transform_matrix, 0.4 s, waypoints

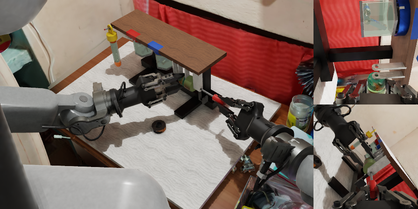R 463 -215 159, 79 59 -16, 46 -40 79, 15. L 541 -121 157, 36 -93 7, -7 5 100, 33. Camera -123 -199 736, 69 16 -70, 12 -99 -12
right matrix: -0.405 0.462 0.789 0.463 0.697 -0.403 0.594 -0.215 0.592 0.790 -0.159 0.159; gripper: 0.015
left matrix: 0.931 -0.073 0.358 0.541 0.362 0.050 -0.931 -0.121 0.050 0.996 0.073 0.157; gripper: 0.033

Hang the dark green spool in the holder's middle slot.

right matrix: -0.406 0.463 0.788 0.470 0.696 -0.403 0.595 -0.208 0.592 0.790 -0.158 0.159; gripper: 0.000
left matrix: 0.931 -0.073 0.358 0.541 0.362 0.049 -0.931 -0.122 0.050 0.996 0.072 0.157; gripper: 0.026
